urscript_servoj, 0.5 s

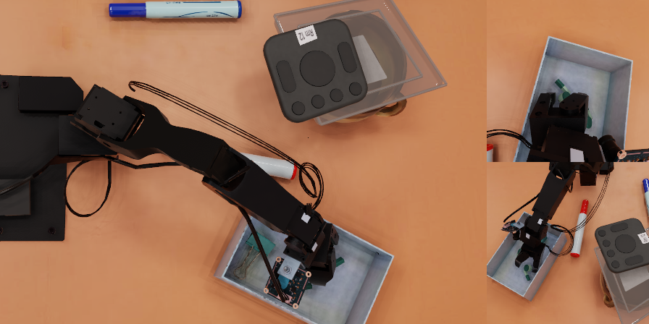R joints 123 48 -23 33 -161, 197 -134 21, 45 -30 -84, -29 -94 18, 24. Camera -23 -113 704, 21 12 -97, 98 -5 20
servoj([2.1481, 0.8369, -0.4060, 0.5768, -2.8175])
rq_move(174)

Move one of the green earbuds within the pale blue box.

servoj([2.1466, 0.8489, -0.3924, 0.5598, -2.8175])
rq_move(255)
